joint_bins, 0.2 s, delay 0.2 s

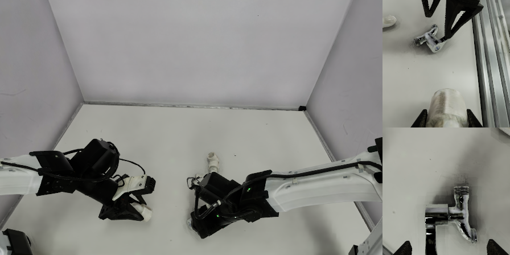R joints 70 99 56 -22 7 35, 150 -44 57, 26 35 -90, 57 -81 -15, 76. L joints -46 70 37 -23 32 32, 135 130 119, -5 -69 -72, -100 0 7, 38. Camera -165 -2 682, 75 1 -66, 3 -100 2

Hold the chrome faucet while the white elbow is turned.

127 135 129 134 127 127 210 128 128 128 128 128 128 0
